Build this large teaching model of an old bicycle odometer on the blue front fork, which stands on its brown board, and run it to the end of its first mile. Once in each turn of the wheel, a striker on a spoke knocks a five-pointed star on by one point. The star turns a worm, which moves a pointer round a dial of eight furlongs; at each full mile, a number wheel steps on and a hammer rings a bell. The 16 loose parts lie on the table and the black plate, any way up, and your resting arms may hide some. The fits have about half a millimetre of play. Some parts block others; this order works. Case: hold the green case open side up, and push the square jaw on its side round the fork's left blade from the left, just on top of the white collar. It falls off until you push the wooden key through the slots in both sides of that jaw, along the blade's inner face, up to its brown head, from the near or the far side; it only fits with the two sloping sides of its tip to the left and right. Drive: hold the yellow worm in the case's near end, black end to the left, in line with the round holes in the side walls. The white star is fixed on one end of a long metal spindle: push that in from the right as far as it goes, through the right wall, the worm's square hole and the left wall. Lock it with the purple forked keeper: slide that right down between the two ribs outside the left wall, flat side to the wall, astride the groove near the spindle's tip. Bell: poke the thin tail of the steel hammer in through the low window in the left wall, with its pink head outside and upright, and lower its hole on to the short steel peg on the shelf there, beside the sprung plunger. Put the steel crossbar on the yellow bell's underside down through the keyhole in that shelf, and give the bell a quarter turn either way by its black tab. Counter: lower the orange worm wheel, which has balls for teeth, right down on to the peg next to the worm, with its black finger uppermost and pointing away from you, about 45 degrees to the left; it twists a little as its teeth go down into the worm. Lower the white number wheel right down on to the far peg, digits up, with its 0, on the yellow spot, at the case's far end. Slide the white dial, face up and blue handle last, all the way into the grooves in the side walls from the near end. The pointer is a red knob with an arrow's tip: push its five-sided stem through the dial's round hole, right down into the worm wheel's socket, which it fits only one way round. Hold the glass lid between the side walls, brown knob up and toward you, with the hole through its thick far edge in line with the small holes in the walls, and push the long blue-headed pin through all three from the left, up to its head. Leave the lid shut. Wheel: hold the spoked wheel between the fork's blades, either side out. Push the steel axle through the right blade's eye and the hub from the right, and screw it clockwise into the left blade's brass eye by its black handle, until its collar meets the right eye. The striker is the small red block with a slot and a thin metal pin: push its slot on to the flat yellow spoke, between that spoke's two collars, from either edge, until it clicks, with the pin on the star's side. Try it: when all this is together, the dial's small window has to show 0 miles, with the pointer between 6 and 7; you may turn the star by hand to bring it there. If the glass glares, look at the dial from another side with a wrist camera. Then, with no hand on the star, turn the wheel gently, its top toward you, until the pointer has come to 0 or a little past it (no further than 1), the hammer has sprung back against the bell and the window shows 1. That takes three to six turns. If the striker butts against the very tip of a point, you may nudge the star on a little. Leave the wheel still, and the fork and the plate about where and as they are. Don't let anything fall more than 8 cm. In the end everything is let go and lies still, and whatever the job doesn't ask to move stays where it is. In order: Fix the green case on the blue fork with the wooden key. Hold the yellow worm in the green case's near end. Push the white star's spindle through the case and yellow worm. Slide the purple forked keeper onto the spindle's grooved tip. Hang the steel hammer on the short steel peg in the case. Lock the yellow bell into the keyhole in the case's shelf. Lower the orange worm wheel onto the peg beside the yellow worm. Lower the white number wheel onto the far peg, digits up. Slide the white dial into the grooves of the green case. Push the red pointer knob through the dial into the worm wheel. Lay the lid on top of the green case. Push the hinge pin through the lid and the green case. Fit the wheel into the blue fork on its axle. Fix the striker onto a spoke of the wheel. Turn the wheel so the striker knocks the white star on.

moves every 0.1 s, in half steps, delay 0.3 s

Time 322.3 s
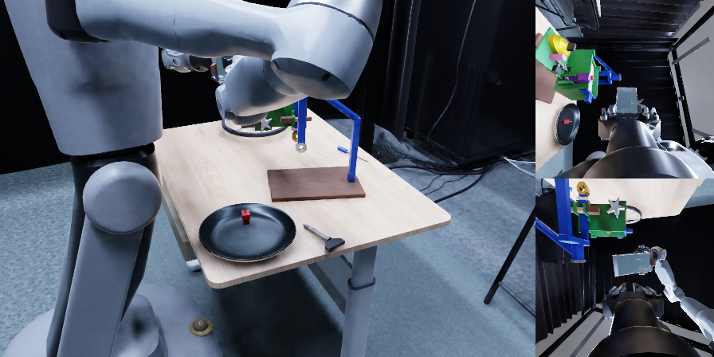C529 R485561520493491599400507493021e515527369 L484576524559485421488401510066e386514595

L533464516476490504490
L531466512478492503490
Re491516489 L514480505488496501490
Re489518487 L510482503490498501490
L514480507488496503490
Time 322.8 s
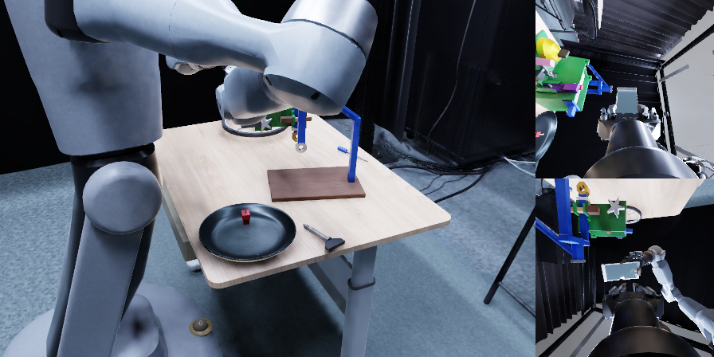C529 R485561520493491599400507493021e513530367 L493567529568473431490404527066e391514595

L514478503490498501490
L512482501492498501490
L510484503492498501490e494508500
Re491516491 L506488502492498501490e490510501
Re489518489 L506488504494498500490
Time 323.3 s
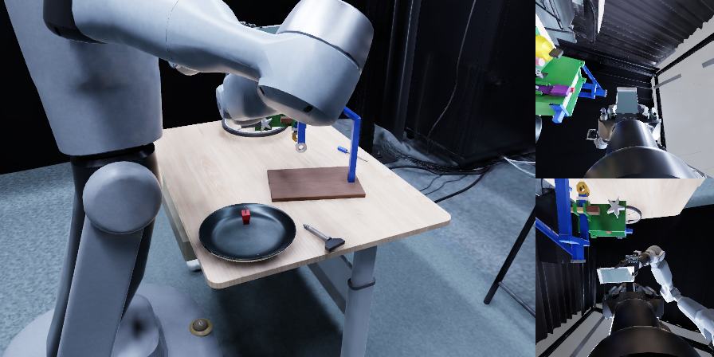C529 R485561520493491599400507493021e512532365 L497563531571469436490407535066e392514595

L506490500494498500490
L506488502494498500490
L506490500
L502492500
Re496508494 L500492498
